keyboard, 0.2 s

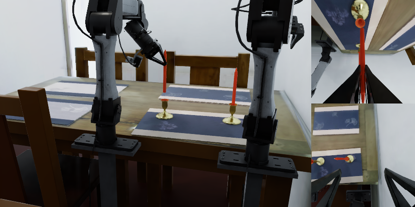R 405 99 998, 13 87 48, 96 1 -27, 98. L 31 184 1125, 67 74 -7, 11 -1 99, 11. Camera 409, 0 30 95, 100 -1 0

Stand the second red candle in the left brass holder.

L> f1 x11
